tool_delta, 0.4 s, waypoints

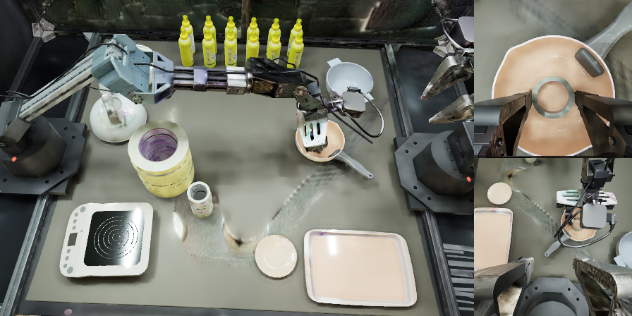R 340 462 351, -51 86 0, 0 0 100, 43. L 210 711 437, 41 91 -3, -4 -2 -100, 45. Camera 730, 1 88 48, 100 -2 0

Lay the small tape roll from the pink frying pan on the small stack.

R500500500500500500501 L511510455499500502489
